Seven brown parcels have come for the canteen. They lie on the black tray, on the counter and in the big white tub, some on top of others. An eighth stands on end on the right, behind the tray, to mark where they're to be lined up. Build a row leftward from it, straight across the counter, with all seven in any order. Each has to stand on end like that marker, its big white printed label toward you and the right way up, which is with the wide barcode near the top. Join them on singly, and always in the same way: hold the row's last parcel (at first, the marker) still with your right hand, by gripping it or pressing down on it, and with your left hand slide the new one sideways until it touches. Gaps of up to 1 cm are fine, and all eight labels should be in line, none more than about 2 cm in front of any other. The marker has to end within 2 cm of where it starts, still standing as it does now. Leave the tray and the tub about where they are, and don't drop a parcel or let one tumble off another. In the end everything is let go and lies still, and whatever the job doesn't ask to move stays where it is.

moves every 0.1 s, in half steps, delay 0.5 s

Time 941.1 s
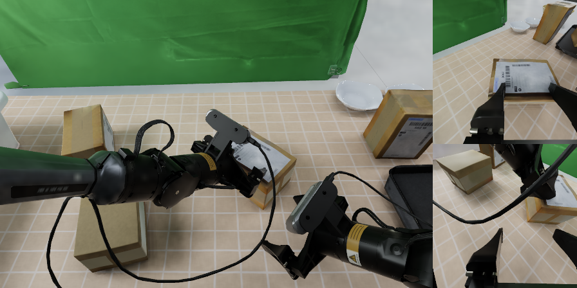C548 R526611303445566551566497575100 L516603334557556560573499432085

L498506498
L498506498
L498506498
L498504498
L498504498
L498504498
L498504498
L500504498
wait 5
L496504498
L494508497
L487506487502500498500
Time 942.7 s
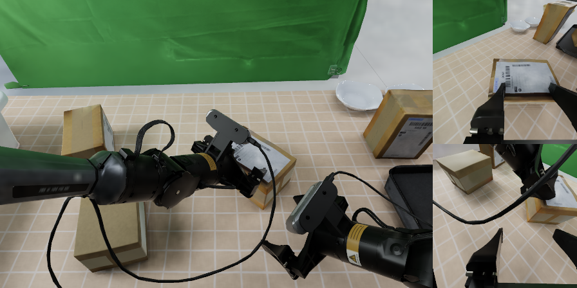C548 R526611303445566551566497575100 L516603334557556560573499432085

L480504480504500498500
L476502474504500496500
L471502470504500498500
L469502469504500498500
L469504469504500498500
L471504470504502498500
L474506472504502498500
L482504479
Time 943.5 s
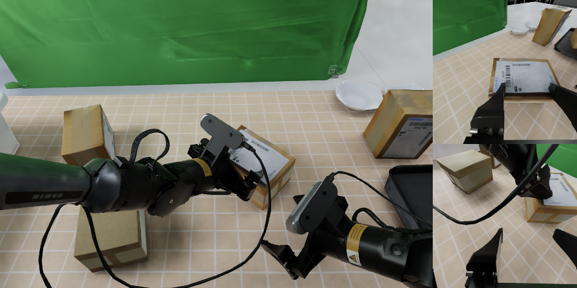C548 R526611303445566551566497575100 L514603333558552562573499432085

L489502485
L493502489
L495502490
L495502492
L495500492
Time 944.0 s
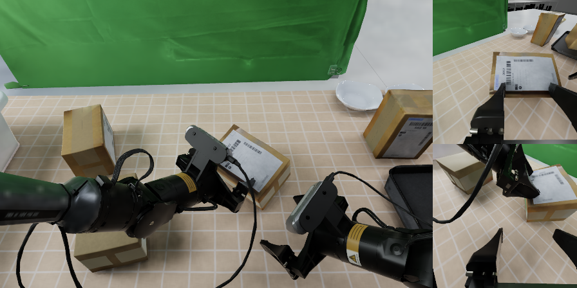C548 R526611303445566551566497575100 L509603328560547565574499432085

L497500494
L500500496
hold
hold
hold
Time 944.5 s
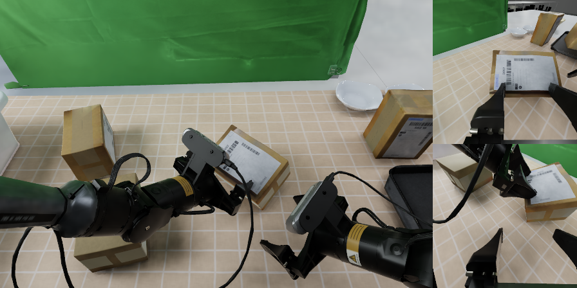C548 R526611303445566551566497575100 L508603327560547565574499432085

L493504493
L487508485
L480510480500500498500
L478512478502500496500
L478516480503500494500
L483514483505498492500
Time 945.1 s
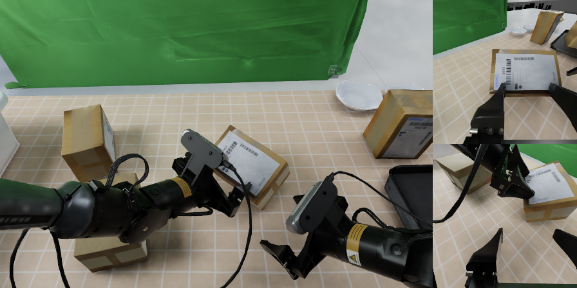C548 R526611303445566551566497575100 L508604327560548564573499432084

L500488498515498485500
L511466511520498478500
L518454521520498478500
L522450524518498478500
L525446528518498480500
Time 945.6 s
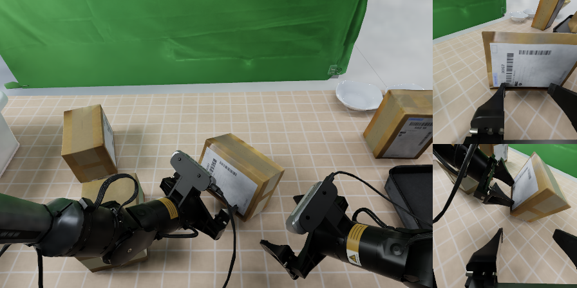C548 R526611303445566551566497575100 L500614319557557560573500431084

L525446528518498480500
L525446528519498482500
L525446528519498482500
L522452524515498485500
L520460520513498487500
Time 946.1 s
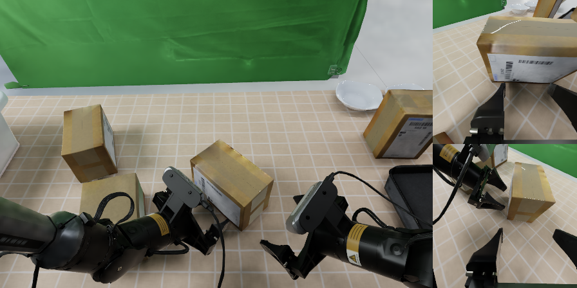C548 R526611303445566551566497575100 L497618316557557560573500431084

L513470513509500491500
L509480507505500494500
L504488504
L502494502
hold
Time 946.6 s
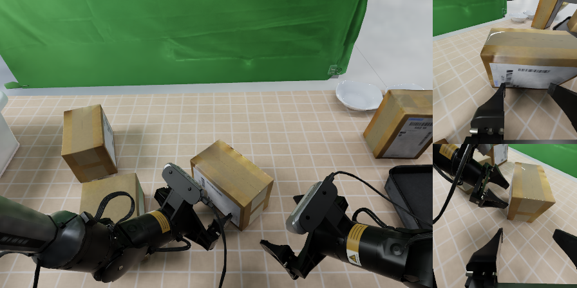C548 R526611303445566551566497575100 L499615317559552562573499432084

hold
hold
hold
R499488508502502504500 L493494493
R495478514505504510500 L487484485502500500500
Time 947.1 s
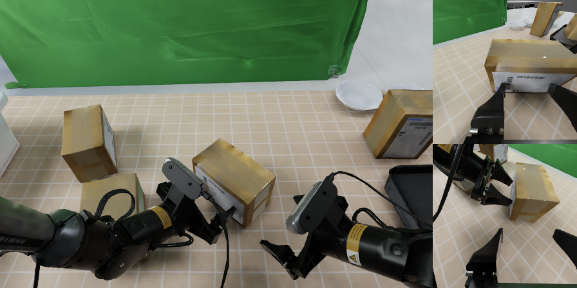C548 R526611303445566551566497575100 L500611319560547564573499432084

R487456531508510519500 L474472474504500498500
R478434546511514529500 L463470465502500498500
R476440550510514527500 L460460475497490492505
R478454544508512523500 L459452489491482489505
R486474529505508514500 L463450511472468480508
R492488519503504508500 L466452525453456472506
R495494512 L479456532438450461507
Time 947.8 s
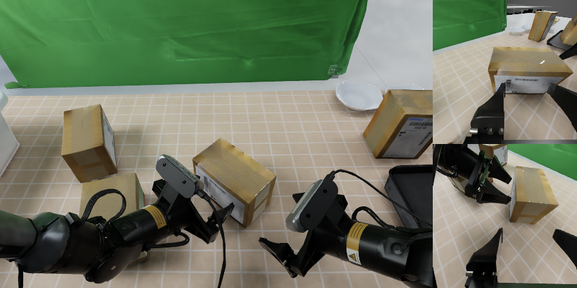C548 R525609304444563553567498574100 L499606317562543566573499432084

R495494510 L487456535430448456505
R495494508 L493464531426450452500
R495494508 L498466528423452448500
R497496506 L504470524423456446500
R498496504 L508468521423458444500
